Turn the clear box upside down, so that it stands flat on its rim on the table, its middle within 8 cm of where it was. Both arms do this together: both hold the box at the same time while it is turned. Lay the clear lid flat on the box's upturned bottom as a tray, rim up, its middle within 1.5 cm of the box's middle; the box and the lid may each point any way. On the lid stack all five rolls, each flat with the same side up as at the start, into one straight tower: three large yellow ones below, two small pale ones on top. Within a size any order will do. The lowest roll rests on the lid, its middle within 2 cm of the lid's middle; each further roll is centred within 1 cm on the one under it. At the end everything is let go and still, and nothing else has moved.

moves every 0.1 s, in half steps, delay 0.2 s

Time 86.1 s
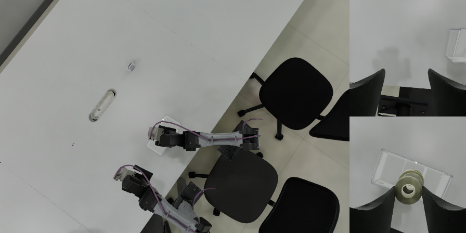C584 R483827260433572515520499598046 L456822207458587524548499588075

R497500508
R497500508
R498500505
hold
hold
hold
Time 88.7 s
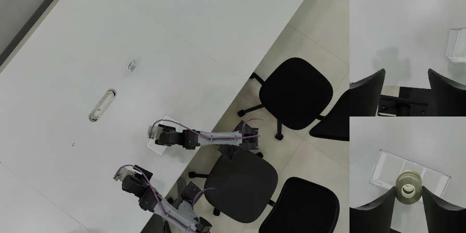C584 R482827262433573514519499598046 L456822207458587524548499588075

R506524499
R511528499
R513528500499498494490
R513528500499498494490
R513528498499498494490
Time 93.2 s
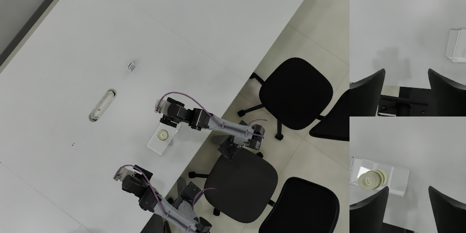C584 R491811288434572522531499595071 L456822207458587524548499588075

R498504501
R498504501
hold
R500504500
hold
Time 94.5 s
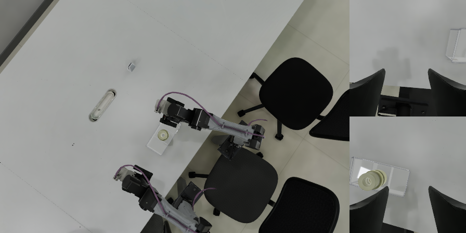C584 R491811289434572522531499595071 L456822207458587524548499588075

done
